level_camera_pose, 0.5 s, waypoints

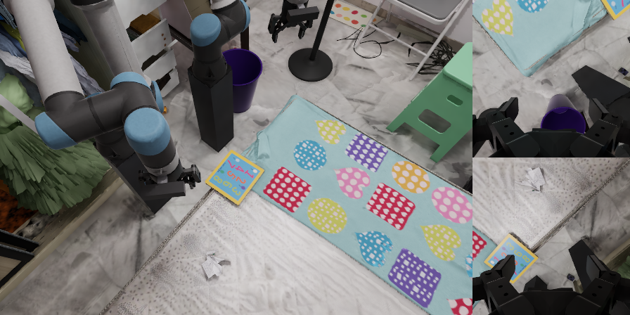R -167 744 302, -1 100 1, -99 -1 -12, 85. L 174 738 854, -3 100 2, -97 -2 -23, 85. Camera 1578, 0 89 46, 100 1 0
R458686325499600501401499488085 L544685463497600502403498477085

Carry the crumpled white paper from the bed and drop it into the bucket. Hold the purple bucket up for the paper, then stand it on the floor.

R470714302499600501401499490085 L550707508494600498410494457085
